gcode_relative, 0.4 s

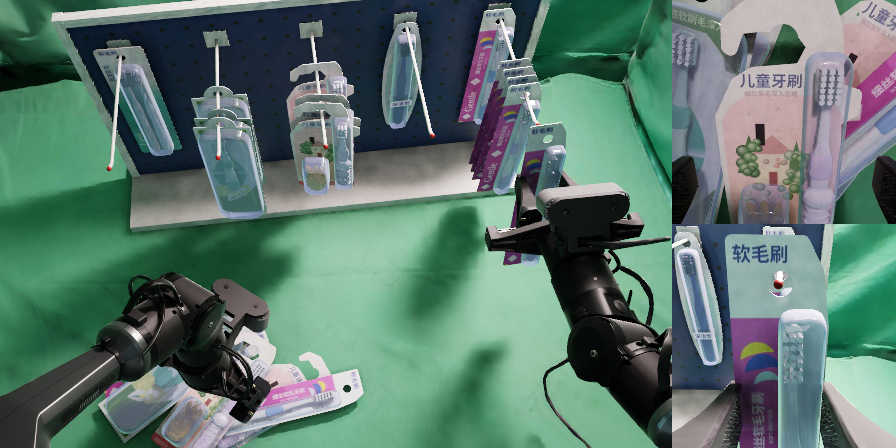R 404 -214 258, 97 10 -24, 11 -99 0, 40. L 236 173 59, -3 -1 -100, -56 -83 3, 99. Camera -8 4 908, 49 2 -87, 0 -100 -2

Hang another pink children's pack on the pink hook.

T1 G91 G1 X0.0 Y0.0 Z0.0 A0.0 B0.0 C0.0 S28.7
T2 G91 G1 X-0.4 Y-0.5 Z-4.8 A0.0 B0.0 C0.0 S98.6
